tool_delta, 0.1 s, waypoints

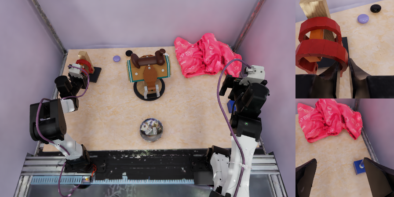R 347 655 427, 20 25 95, 98 0 -21, 89. L -365 828 614, 23 17 96, 97 7 -25, 13. Camera 951, -3 87 49, 100 3 0

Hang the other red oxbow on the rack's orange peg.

R500499500501500500501 L523494507513507485487
